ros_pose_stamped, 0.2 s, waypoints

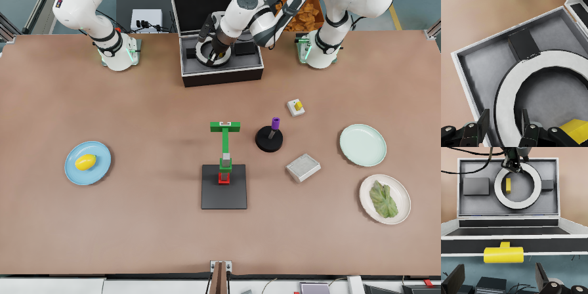R -168 -13 398, 19 2 -98, 11 -99 0, 89. L 110 -39 129, -13 -39 -91, -94 35 -2, 45. Camera 820 19 943, -33 -1 -94, 0 100 -1
right_pose: {position: {x: -0.1685, y: -0.0131, z: 0.3983}, orientation: {x: -0.994, y: -0.053, z: -0.096, w: 0.004}}
right_gripper: {position: 0.0888}
left_pose: {position: {x: 0.1101, y: -0.0386, z: 0.1285}, orientation: {x: 0.556, y: -0.804, z: 0.128, w: 0.167}}
left_gripper: {position: 0.0449}

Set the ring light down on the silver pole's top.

right_pose: {position: {x: -0.1686, y: -0.0129, z: 0.3987}, orientation: {x: -0.994, y: -0.053, z: -0.096, w: 0.004}}
left_pose: {position: {x: 0.1101, y: -0.0469, z: 0.1164}, orientation: {x: 0.557, y: -0.803, z: 0.130, w: 0.169}}
left_gripper: {position: 0.0450}
